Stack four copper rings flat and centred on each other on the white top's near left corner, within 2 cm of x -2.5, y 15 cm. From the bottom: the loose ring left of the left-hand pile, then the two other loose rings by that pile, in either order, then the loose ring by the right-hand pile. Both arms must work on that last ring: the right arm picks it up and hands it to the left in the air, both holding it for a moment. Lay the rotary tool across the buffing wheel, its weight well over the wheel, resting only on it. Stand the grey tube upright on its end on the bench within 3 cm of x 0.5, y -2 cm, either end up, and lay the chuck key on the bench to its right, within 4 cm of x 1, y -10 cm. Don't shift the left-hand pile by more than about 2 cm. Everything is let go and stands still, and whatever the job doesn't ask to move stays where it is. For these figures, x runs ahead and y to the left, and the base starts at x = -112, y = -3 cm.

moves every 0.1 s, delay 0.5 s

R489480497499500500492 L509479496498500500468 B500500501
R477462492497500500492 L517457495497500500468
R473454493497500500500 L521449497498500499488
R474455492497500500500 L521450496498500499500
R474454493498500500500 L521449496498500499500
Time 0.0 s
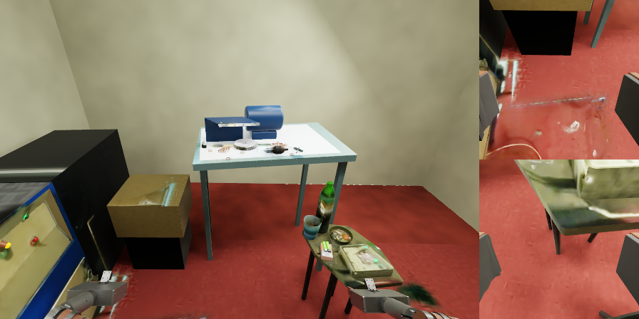C528 R608702382496568573600503503072e614654251 L384695384499564577600501501072e380653251 E500526

R473454493498500501500 L521449496497500499500
R473454493497500501500 L521449497498500500500
R473454493497500500500 L521448497498500500500
R473454494498500500500 L521449496498501499500
R473454494498500501500 L522448497498501499500
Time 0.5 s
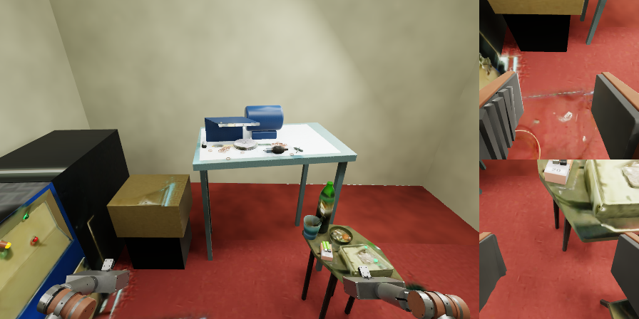C528 R596681378497572570600501502066e606654255 L393675379498569572600501501042e386653256 E500526

R481453492497499496500e584440573 L526450494497498496500e580452518
R481449494497498496500 L523447495498499498500e537455520
R474449495497499499500 L523448495498500498500
R473451494 L520447495498501499500
R471452493498499500500e475463527 L520447494499501499500
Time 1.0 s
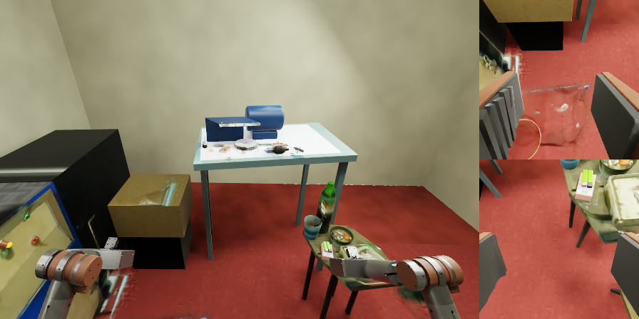C528 R580656374495575566600506501065e608649272 L403649376498574567600503500042e407648272 E500526

R473452493496499500500 L520447494499501499500
R472451493497499501500 L520448494498501499500
R472452492497499500500 L520447495498500499500
R471452493497499500500 L520448496498500500500
R471452493497499500500e464461536 L520448496498500500500e506462542
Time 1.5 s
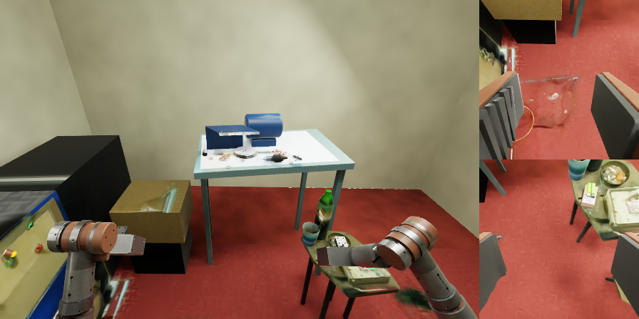C527 R569642368500578562600501498065e620635295 L416635374500580560600501499042e426638285 E500526

R472453493497499500500e467457533 L520448496498500500500e507459539
R473451493 L519448496499501500500
R472452492498500500500 L520451499502501499500
R484473494 L512470500501500500500
R495492498e509482498 L502488497497500500500
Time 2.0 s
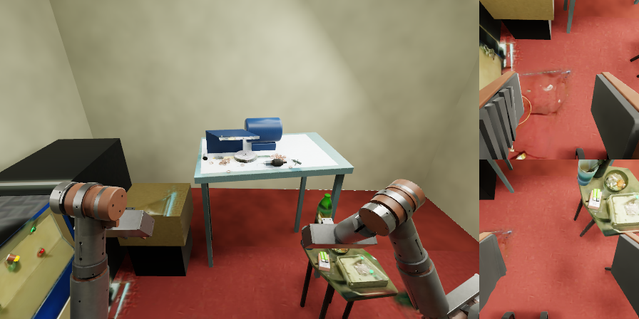C527 R558626368499582557600501500065e605627317 L430618369499584554600500501042e435629302 E500526

R489481495497499500500e500469503 L508477499500500499500
R490480495 L509477499500500500500
R495492497 L502488497497500501500
R498497496 L500494498
R496493496e501485507 L500496500
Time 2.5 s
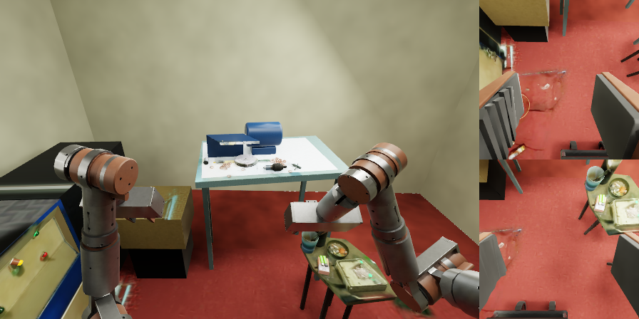C527 R545612364499583555600501500065e590613323 L437604366499585553600501500042e436617311 E500526

R495492497e502485509 L500498501
R497492498 L500498501
R496494497498500500500 L500498501
R496495497 L500498501
R497495497e503488507
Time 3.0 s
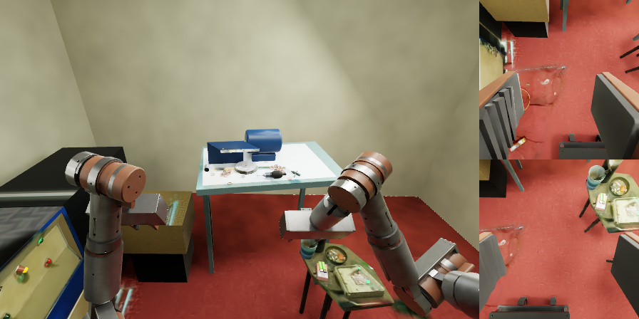C527 R542618365499585553600501500065e592615325 L440609367499586551600501501042e436620311 E500526

R497496497e506486508
R498496499
R498497498
R498497497
R498497497e505488506
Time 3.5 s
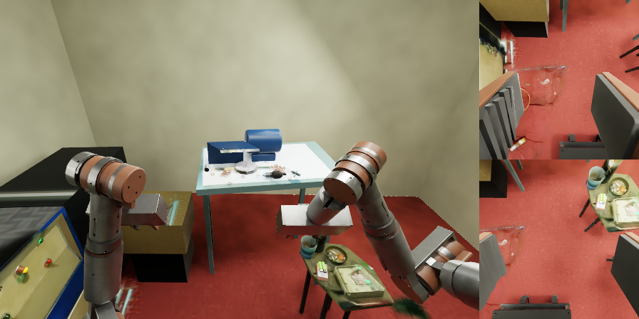C527 R540614365500585553600501499065e591610328 L440609367499586550600501501042e436620311 E500526

R498498498e508486508
R500497499
R499498498
R499498498
R499498497498499499500e506487506
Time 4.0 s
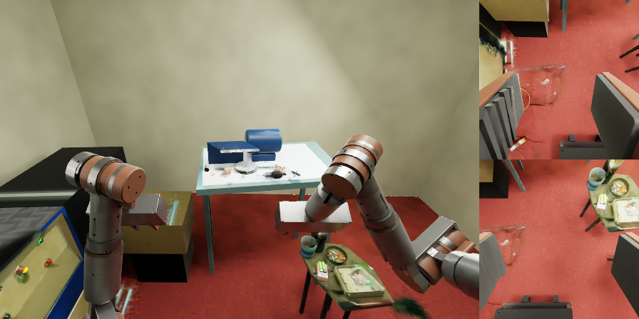C527 R539612364499585553600501499065e592606331 L440609367499586550600501501042e436620311 E500526

R498498497e508484507
R500497499
R499498498
R499498498
R499498498e507487505
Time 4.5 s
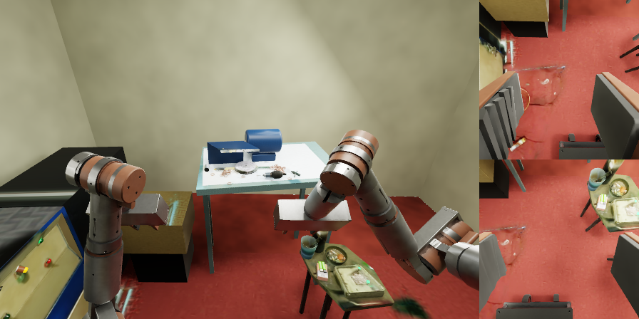C527 R538611364500585552600501499065e594602333 L440609367499586550600501501042e436620311 E500526

R498499497e509484507
R501498499
hold
R500501498
R500501498
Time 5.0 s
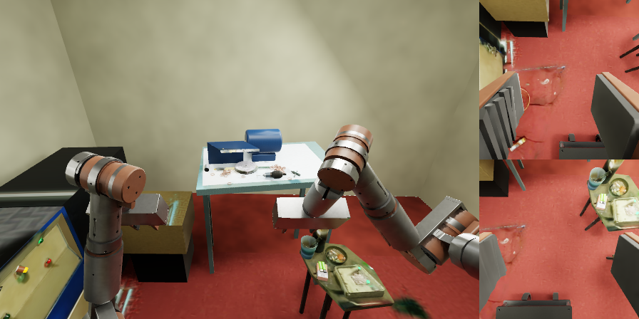C527 R538609364500586552600500500065e595597335 L440609367499586550600501501042e436620311 E500526

R500501498
hold
B505500500
B510499500
B515499500
B518498500
B519498500
B519498500
B519497500
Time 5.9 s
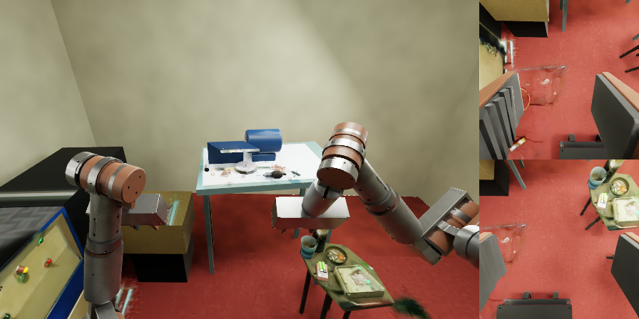C527 R537609364500586552600500500065e597593337 L440609367499586550600501501042e436620312 E500526

B519497500
B519497500
B519497500
B519497501
B519498500
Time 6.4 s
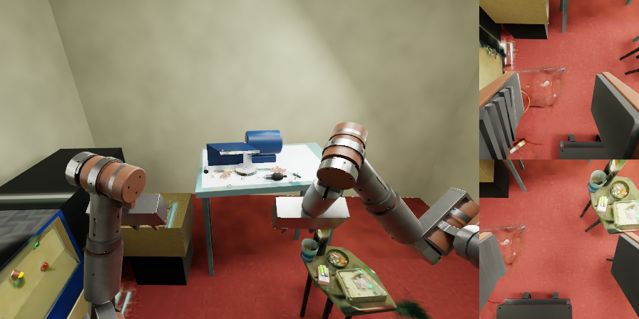C527 R535612364500586551600500500065e595596337 L438612366499586550600501501042e435623311 E500526

B519498500
B519498500
B519497500
B519497500
B519497500
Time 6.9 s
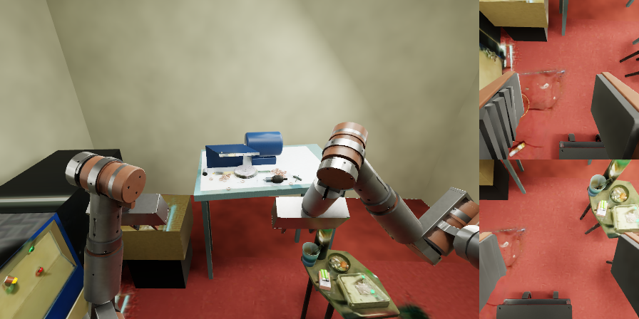C527 R538604363500586551600500500065e598589335 L441605366499586550600501501042e437616310 E500526

B519497500
B519497500
B519497500
B519497500
B519497500
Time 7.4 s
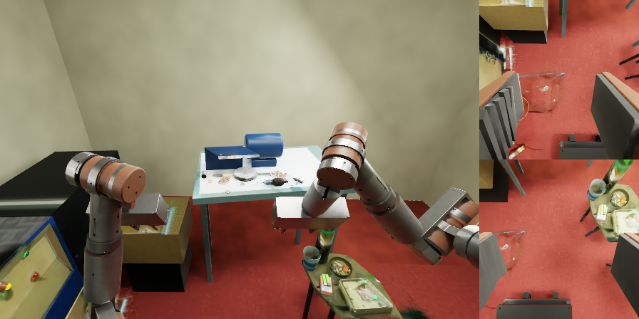C527 R537607362500586551600500499065e596592335 L439608366499586550600501500042e435619310 E500526

B519498500
B519498500
B519498500
B519497500
B519497500
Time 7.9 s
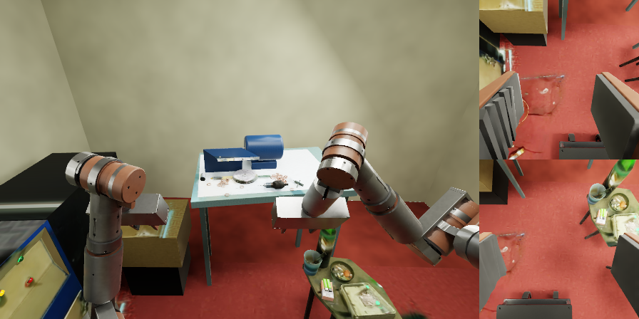C527 R538608363500586551600500500065e598593336 L441608367499586550600501500042e437620311 E500526

B518497500
B518497500
B518497500
B519497500
B519497500
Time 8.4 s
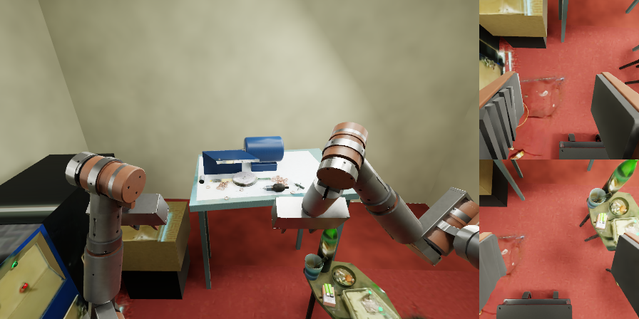C527 R538607362500586551600500500065e597592335 L440608365499586550600501501042e437619309 E500526

B519498500
B519498500
B519498500
B519497500
B519497500
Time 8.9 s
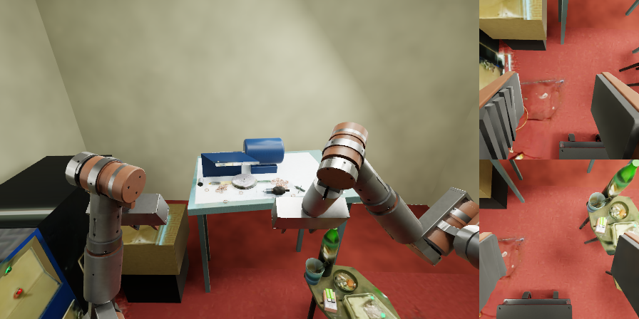C527 R536610361500586551600500500065e596595334 L439610364499586550600501500042e435622309 E500526

B519497500
B519497500
B519497500
B519497500
B519497500
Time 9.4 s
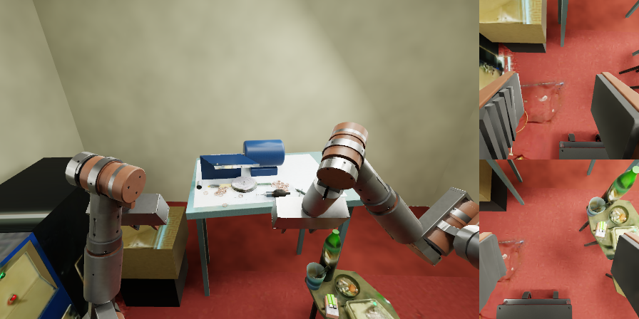C527 R535610363500586551600500500065e595595336 L438611367499586550600501500042e434622311 E500526

B519497500
B519498500
B519498500
B519498500
B519497500
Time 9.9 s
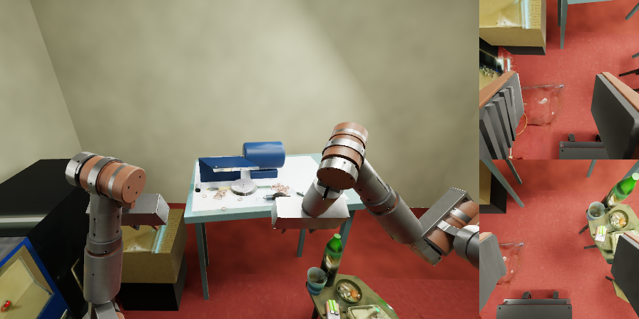C527 R533607362500586551600500499065e592592335 L435607367500586550600501500042e431619311 E500526

B519497500
B519497500
B519497500
B518497500
B518497500
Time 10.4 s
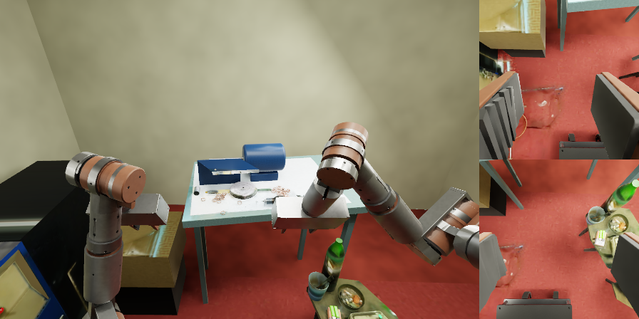C527 R534609363499586551600500501065e594594337 L437609366499586550600501502042e434621310 E500526

B518497500
B519498500
B519498500
B519498500
B519497500
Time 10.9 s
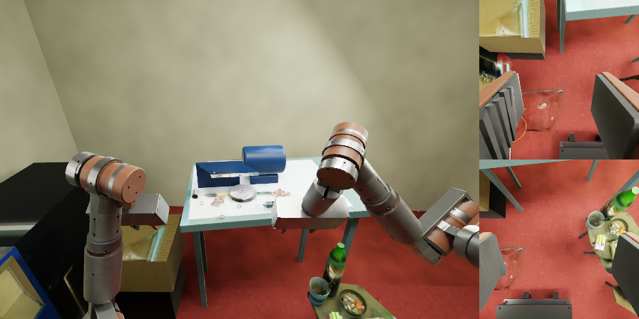C527 R537607363499586551600500501065e597591337 L439607366499586550600501501042e436618310 E500526

B519497500
B519497500
B519497500
B519497500
B519497500
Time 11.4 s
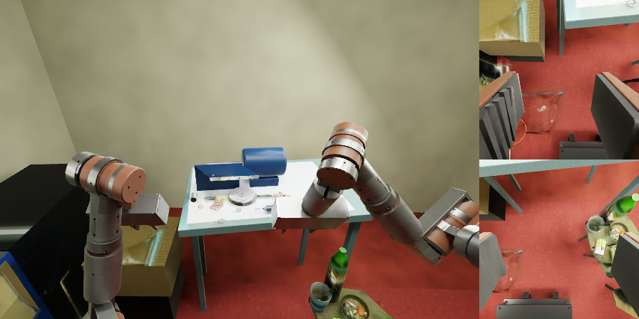C528 R533612365500586551600500500065e592596338 L435612368499586550600501501042e432623313 E500526

B519497500
B519498500
B519498500
B519498500
B519497500
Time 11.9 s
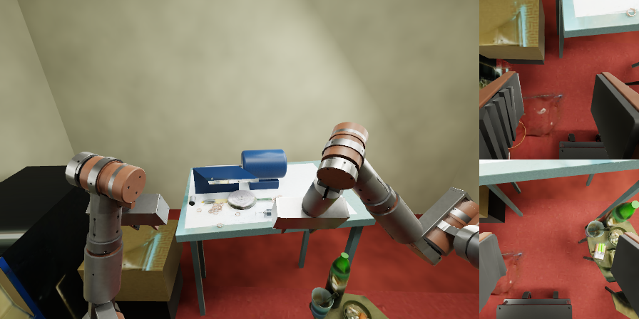C527 R536613365499586551600500501065e595598338 L438614367499586550600501501042e435625311 E500526

B519497500
B519497500
B519497500
B519497500
B519497500
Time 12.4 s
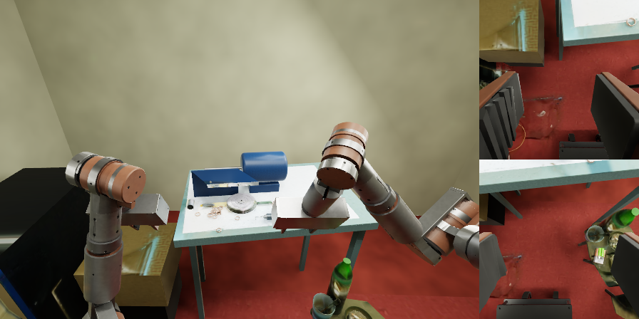C527 R536602364500586551600500500065e595587337 L438603367499586550600501501042e435614311 E500526

B519497500
B518497500
B518498500
B518498500
B519498500
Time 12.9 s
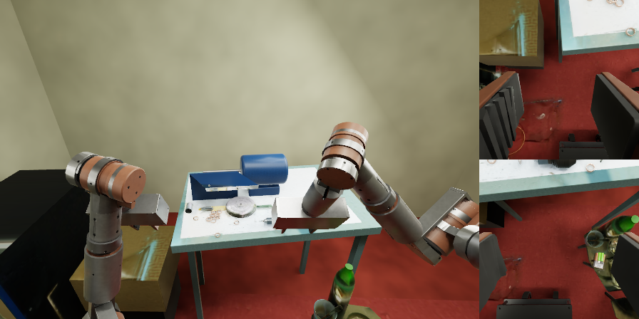C528 R536611361499586551600500501065e596595334 L438611364499586550600501501042e435622308 E500526

B519497500
B519497500
B519497500
B519497500
B519497500
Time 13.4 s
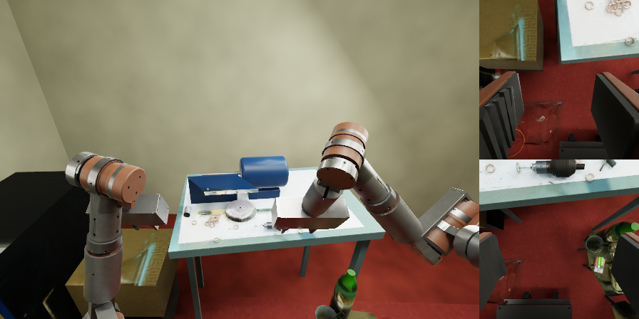C527 R539611361500586551600500499065e599596333 L442611365499586550600501500042e438623309 E500526

B519497500
B519497500
B519498500
B519498500
B519498500
